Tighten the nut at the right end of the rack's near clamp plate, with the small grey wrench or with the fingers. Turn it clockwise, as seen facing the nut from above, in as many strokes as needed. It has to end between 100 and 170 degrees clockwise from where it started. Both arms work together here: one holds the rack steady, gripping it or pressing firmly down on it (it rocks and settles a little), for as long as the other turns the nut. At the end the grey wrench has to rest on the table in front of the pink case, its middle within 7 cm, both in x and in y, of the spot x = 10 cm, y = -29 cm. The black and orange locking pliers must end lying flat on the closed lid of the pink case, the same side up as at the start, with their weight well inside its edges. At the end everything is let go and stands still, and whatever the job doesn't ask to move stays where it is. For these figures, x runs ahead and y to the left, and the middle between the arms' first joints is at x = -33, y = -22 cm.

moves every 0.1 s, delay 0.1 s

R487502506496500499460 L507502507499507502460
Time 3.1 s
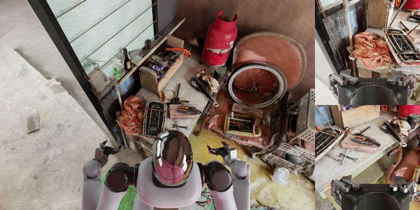C557 R592815376478563575597503526097e592766233 L422810377521560577596502472097e418759231

R474504513492500498460 L515503515498514504460
R476497512496498498460e538492511 L510502511498510503460
R474499510496495498460e574463519 L509503510498508503460e463489517
R471504511494495497460 L514505514498511503460e453486526
R469506508494493496467 L514505513498511503473
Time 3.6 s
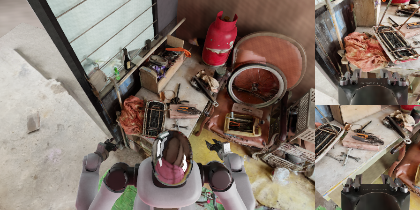C557 R582815383479570569596503527033e611760243 L429811383532563571589506455032e404757239

R469505509494490497482e567467559 L513505514498511503488
R467505512494486496493e565467574 L516505516498513503500
R474504512496487495500 L512505514498511503500e463485534
R475505513496488496500 L512506514498510504500e462479537
R471506515496487496500e531474577 L515507514497512504500
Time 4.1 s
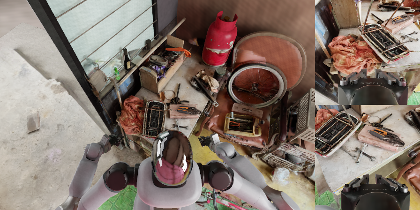C557 R565817387470577556589502545016e640746272 L436813390541568561577509437020e386752257

R478504514498489495500e523475567 L513505513498511503500
R479504514499489495500 L512505514498511503500
R472504516498487497500 L516507515497512503500e471472551
R474503515499488497500 L512505515498510503500e475469547
R474505517500487497500e500490556 L510508513498511504500
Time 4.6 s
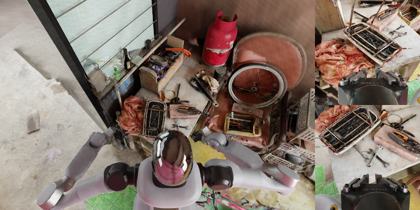C557 R552820393464581547579500562016e648741301 L445815397549572549562511422020e372738282

R470506518500486497500e496492559 L514509514498512504500
R472505518500487497500e494494552 L510506514499510504500
R470505518501486498500e491499548 L510508513498510504500e500405586
R470506518502486499500 L513510514497512505500e514404597
R476506514501490500500 L508512512497512506500e520444573
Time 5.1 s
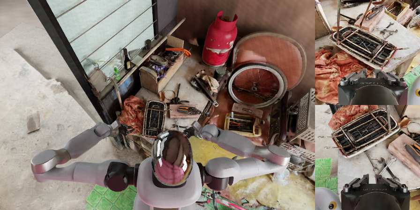C557 R537822400456581538562497579016e645740323 L453818404554577535543511410020e369712313

R475507514502490501500 L510512511498511504500
R471508515502488501500 L513511514498512504500
R474508513501490501500e487499531 L513508514498510504500
R475507514502489502500e487496530 L511510514499510504500
R473510514502487503500 L514513513498512504500
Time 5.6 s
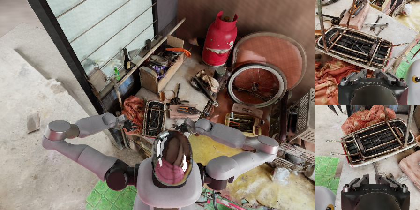C557 R523826406447579530545496589016e639743338 L460823409554581521523510403020e380697341

R476510513502490503500 L512510513498510503500
R479511511502491503500 L510510511499509503500
R481510508501491503500 L508512508499508503500
R484510508501493502500e487499519 L509510507499508502500
R487508508501494502500e489497517 L506508507499506502500
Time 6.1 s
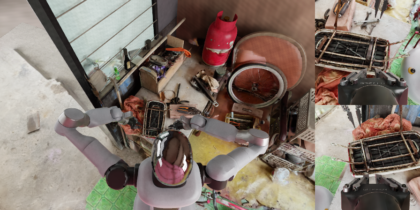C557 R512830411437575522529495596016e632745348 L466829412553585509505508400020e390697356

R489507505501495502500 L504506506500505502500
R492506505501495502500 L503505504500505501500
R494506502500494502500 L503505502499506501500
R496506503500495502500 L502504502499505502500
R496505504501496502500 L502503503500504502500
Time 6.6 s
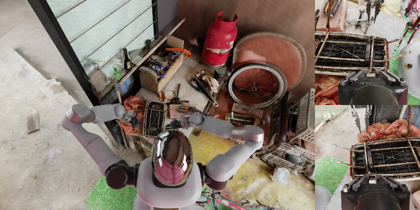C557 R507833412432572516519496598016e628745353 L468832413551586503495506400020e396698362

R496504503501495502500 L502504502500505501500
R495505502500495502500 L502504501499505501500
R496505503500496501500 L501503502500504502500
R498503502 L501501502
hold
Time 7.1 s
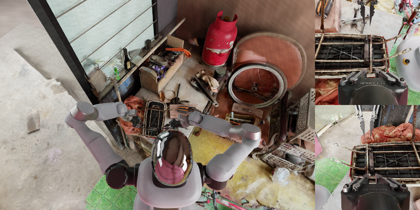C557 R505834413429570512512496599016e626746356 L469833414548587499488505401020e399698365

hold
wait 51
R498502501 L504507500
R496504501 L507513500500499501500
R496505501 L507514498
R498504500 L504508499
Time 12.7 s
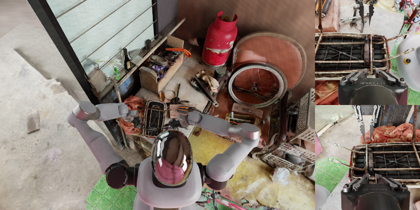C557 R504835413429570511511495599016e625747357 L471837414548588499488506401020e401700367

R497505501 L503507500
R495505501 L503506501
R495506501501500501500 L504506500
R498504500 L502504500
R499505500 L502503500
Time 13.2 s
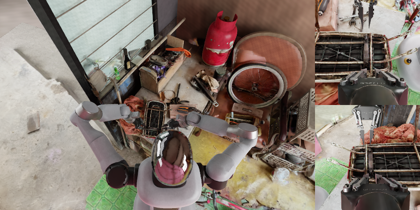C557 R502837414429569512511495599016e623748358 L473840413548588499488506401020e402702369

R497504501 L501502500
R495505501 L502502500
R496505501 L502501500
R498503500 L501501500500500500480
L500500500500500500480
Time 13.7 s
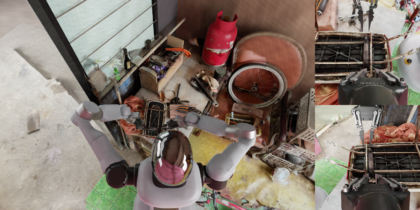C557 R501839414429569512511495599016e622749358 L473841414548588499488506401011e403702369

L500500500499500500489
L500500501500500500493
L500500501500500500493
L500500500500499500493
hold
hold
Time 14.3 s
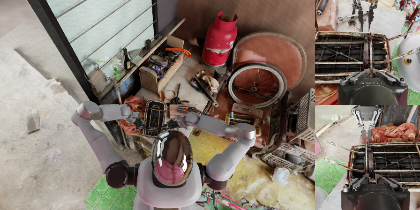C557 R501839414429569512512495599016e622750358 L473841414547588499488505401008e403702369

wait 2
R497503500
R495506501
R494507501
R495506501
R497503501
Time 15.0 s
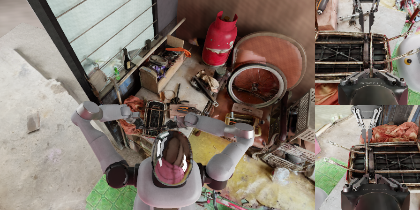C557 R499841414429569512512495599016e620751359 L473841414547588499489505401008e403702369

R497503501
R496503502
R496504501
R497503501
R498502501
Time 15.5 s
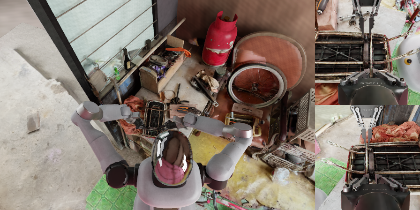C557 R497843415429569512512495599016e619752360 L473841414547588499489505401008e403702369

hold
hold
hold
hold
R500500500501500501484
R500500500501500501484
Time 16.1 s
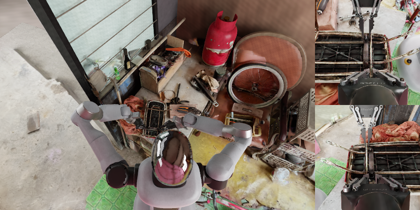C557 R497843415428568512512494599010e619752360 L473841414547588499489505401008e403702369

R501501500500500500491
R501501500500500500491
R501500500500500500491
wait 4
R501500500500502500491
R501500501500504500491
R501501500499507500491
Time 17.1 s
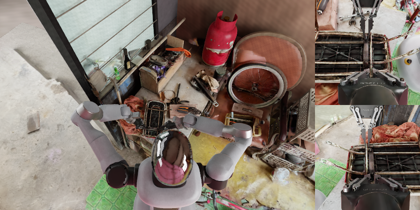C557 R497843415428568514514494599010e619753359 L473841414547588499489505401008e403702369

R500501500499509500491
R500500500499511501491
R500500500499512501491
R500501500498513501491
R500500500498513501491
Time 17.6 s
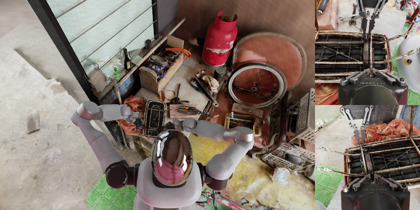C557 R497843415431568526533497594010e621756355 L473841414547588499489505401008e403702369

R500500500499513501491
R500500500499513501491
R500501500498512501491
R500501500498512501491
R500500500499513500491
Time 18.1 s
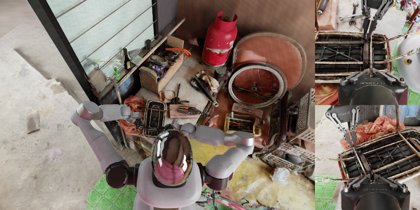C557 R497843416437567539554501584010e622762350 L473841414547588499489505401008e403702369

R500500500499513500491
R500500500498513501491
R500501500498513501491
R500501500499513501491
R500500499499513501491
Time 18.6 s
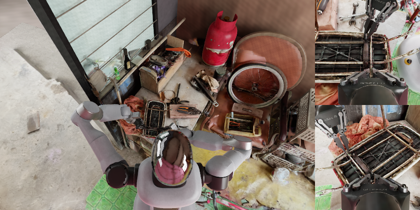C557 R497843416447567552572503569010e619769346 L473841414547588499489505401008e403702369

R500501499498513501491
R500501500498512501491
R500500500498512501491
R500501499498513501491
R500501499499512501491
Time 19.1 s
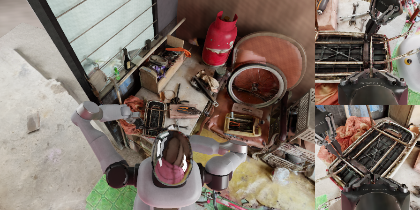C557 R497843416459568560586507551010e615776343 L473841414547588499489505401008e403702369

R500501499499510500491
R500501499499507500491e491506501
R500500499499505501491e494504502
R500501499499503500514
R500501500499501500506
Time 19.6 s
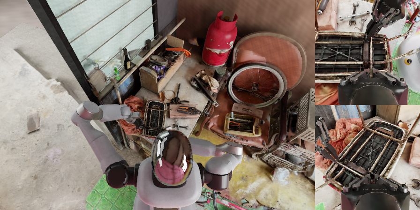C557 R498843416466568564591508541011e611780343 L473841414547588499489505401008e403702369

hold
hold
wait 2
R500497499
R500494499
R500494499501496500500
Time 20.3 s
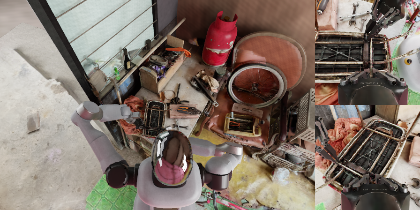C557 R498843416466569563591508540016e612779343 L473841414547588499489505401008e403702369

R499494500502492500500
R500497501502486499500
R499497500502481498500
R503498503503481498500
R503499503503481498500
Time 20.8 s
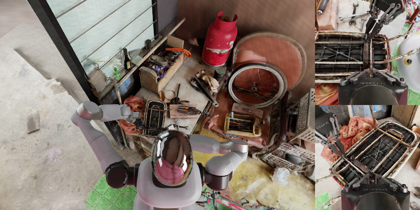C557 R496841415450568554577506564016e618771346 L473841414547588499489505401008e403702369

R504500502503481498500
R503499503503481498500
R503500503503481498500
R502499504503481498500
R502500504503481498500
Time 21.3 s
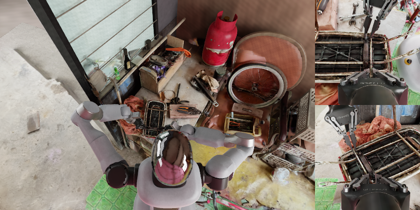C557 R496841414436568536549500587016e622760351 L473841414547588499489505401008e403702369

R502499504504481498500
R502500503503481498500
R500499503503481498500
R500500504503485499500
R500501503502488499500
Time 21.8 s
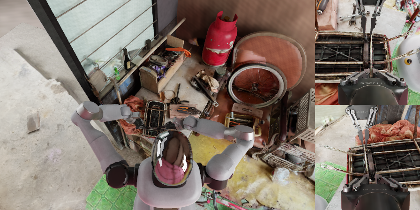C557 R497841415429568516518495598016e621753358 L473841414547588499489505401008e403702369

R499504501501493499500
R498505503
R498503500
R498501498
R498500498e500504497
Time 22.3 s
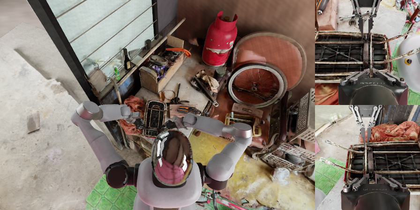C557 R497843415429569513512494599016e619752360 L473841414547588499489505401008e403702369

R498500498
R499500498
hold
hold
R499500499500500500484
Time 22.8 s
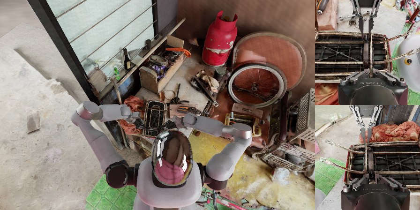C557 R497843415429569513512494599015e619753360 L473841414547588499489505401008e403702369

R499500499500500500485
R500500501500500500491
R500500501500500500491
R500500501500500500491
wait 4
R500500500500502500491
R500500500500504501491
R500500500500507501491
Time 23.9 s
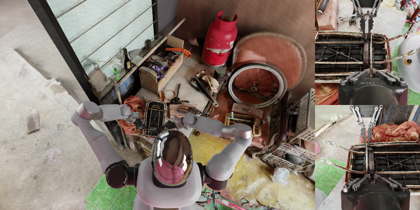C557 R497843415428568514514495599010e619754359 L473841414547588499489505401008e403702369

R500500500499509501491
R500500500499510501491
R500500500499512501491
R500500500499513501491
R501500500499512501491
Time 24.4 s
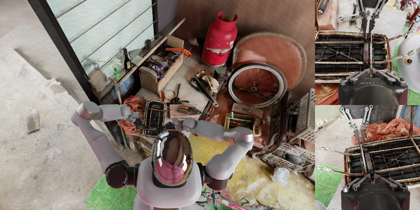C557 R497843415431568526533497594010e621757354 L473841414547588500489505401008e403702369

R501500500499512501491
R501500500498513501491
R501500500498513501491
R500500500499512500491
R500500500499512500491
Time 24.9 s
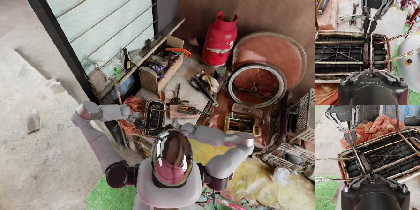C557 R497843416438568539554500584010e622763349 L473841414547588500489505401008e403702369

R500500500499513501491
R501500500499513501491
R501500500499512501491
R500500500499512501491
R500500500498513501491
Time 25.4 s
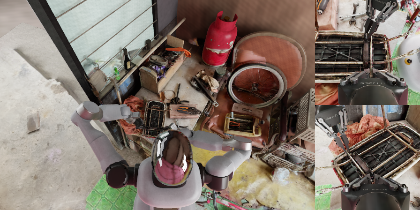C557 R497843416447568551572503570010e619769346 L473841414547588500489505401008e403702369

R500500500498513501491
R500500500499512501491e491510498
R501500500499512501491e491510499
R501500500499512501491
R500500500499513501491
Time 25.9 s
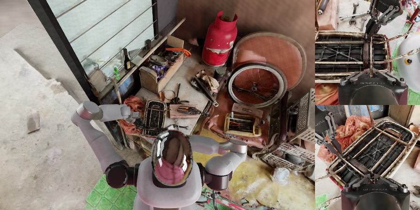C557 R497843416459568560585506552010e614776344 L473841414547588500489505401008e403702369

R500500500498513501491
R500500500498511501491
R500500500499509501491
R500500500499507501491
R500500500499505501491
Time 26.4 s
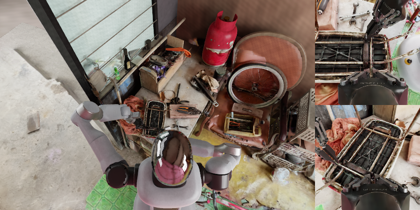C557 R497843416470569565593508535010e608782342 L473841414547588500489505401008e403702369

R500500500500503501491
hold
hold
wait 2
R500500500500500500514 L500500500500500500514
R500500500500500500509 L500500500500501500511
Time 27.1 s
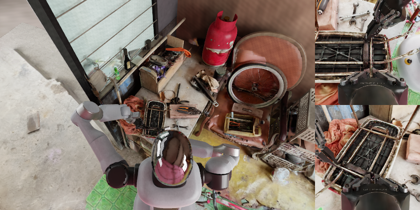C557 R497843416471569566594509532011e607783341 L473841414547588499489505401009e403702369

R500500500500500500506 L500500500500500500509
L499500503
L499500503
hold
hold
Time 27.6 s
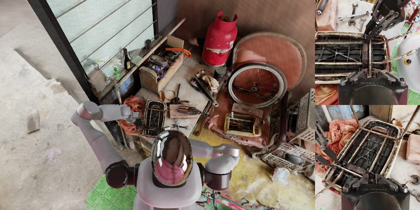C557 R497843417471569566594509532018e608783341 L473841413548588499489505401018e402701369

R502496497 L498495501
R504492494 L497490500
R506482486500500500512 L491479500500500500512
R506473479500500501512 L486471498500500500512
R507467474500499501509 L482464500500500500508
R509465471 L481462498
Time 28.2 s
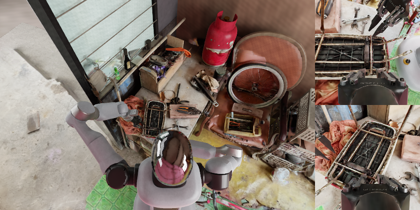C557 R503833408473570566595508531029e611782338 L467827414548588499489505401029e399696364

R504476482e509499489 L487478500
R498490493e503502493 L496494499
R498497499 L499502497
R498497499 L499502498
R498497499 L498501498
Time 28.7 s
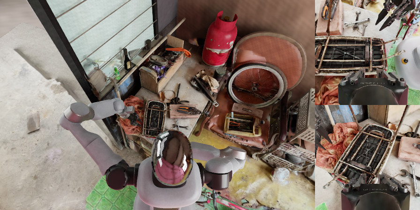C557 R503830405472570566594508532029e614781336 L465823414548588499489505401029e396692360

R498497500 L499501498
R498498500
R499499500
R499499499
hold
hold
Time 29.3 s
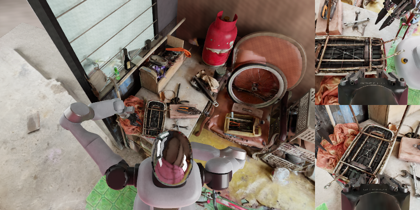C557 R503829405471569566594509532029e614781336 L465823414548588499489505401029e396692360

hold
hold
hold
hold
hold
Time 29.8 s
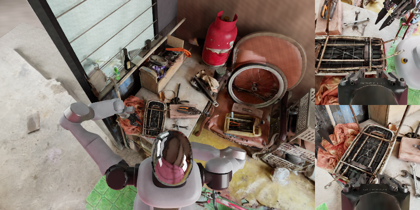C557 R503829405471569566594508532029e614781336 L465823414548588499489505401029e396692360

hold
hold
hold
hold
hold
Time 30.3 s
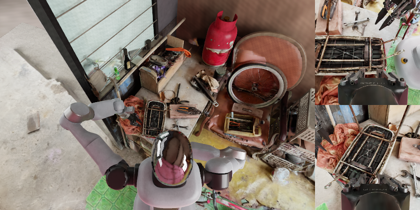C557 R503829405471569566594508532029e614781336 L465823414548588499489505401029e396692360

done
